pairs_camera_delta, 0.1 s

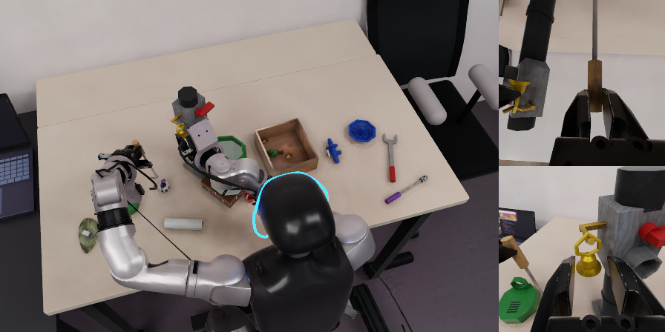R -154 -77 1016, -60 -57 56, 79 -50 34, 30. L -267 -38 1011, 11 -44 89, -99 3 14, 13. Camera 1067, 0 -53 -85

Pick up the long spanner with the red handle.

R: position x=+15 y=+14 z=-12 rotation rx=-0.3 ry=-0.8 rz=-0.6 grip=+4 | L: position x=+0 y=+0 z=+0 rotation rx=+0.1 ry=+0.2 rz=+0.1 grip=-13
